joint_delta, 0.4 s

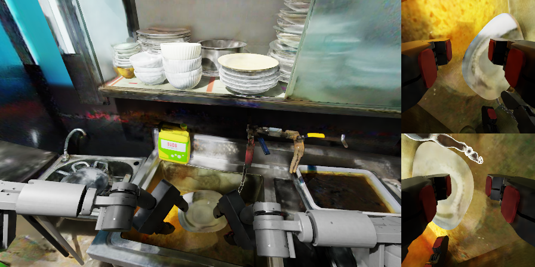R joints 149 -86 -3 86 35 -74 -28, 579 -95 60, 40 14 -91, -80 -43 -42, 82. L joints 15 79 19 -86 -53 55 -145, 611 112 64, 37 -20 -91, 69 -60 41, 85. Torso joints 570. Base. Head 0 35. Camera 131 0 876, 81 1 -58, 1 -100 0

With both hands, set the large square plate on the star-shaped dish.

R480485503458485521485481 L515516510534502480504475 B500500500 E500500
